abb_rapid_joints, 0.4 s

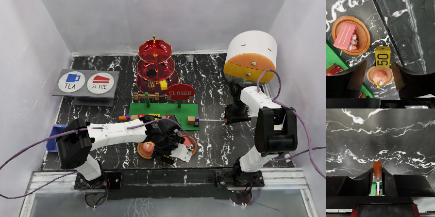R joints 2 91 58 -58 10 94, 261 -294 48, -2 -18 -98, -100 4 1, 20. L joints -65 91 61 -42 19 49, 102 4 63, -17 -38 -91, -89 46 -2, 63. Camera -189 3 940, 51 1 -86, -1 -100 -2
T_ROB_R: MoveAbsJ [2.3,91.4,58.4,-58.3,10.1,94.1], vmax, fine, tool0;
T_ROB_R: g_MoveTo 20.3;
T_ROB_L: MoveAbsJ [-65.4,91.5,60.9,-42.4,18.6,48.7], vmax, fine, tool0;
T_ROB_L: g_MoveTo 63.2;

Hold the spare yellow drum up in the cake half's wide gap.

T_ROB_R: g_MoveTo 8.1;
T_ROB_L: MoveAbsJ [-66.0,94.6,56.6,-36.9,18.5,48.0], vmax, fine, tool0;
T_ROB_L: g_MoveTo 63.6;
